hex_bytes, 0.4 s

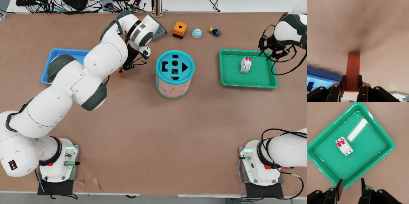R 539 781 543, 0 100 0, 72 0 -70, 38. L -220 949 578, -59 72 -38, 56 3 -83, 28. Camera 1024, -2 93 36, 100 2 0

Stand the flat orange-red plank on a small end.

8008008008008008009198078037FC7FD80E7F97EB
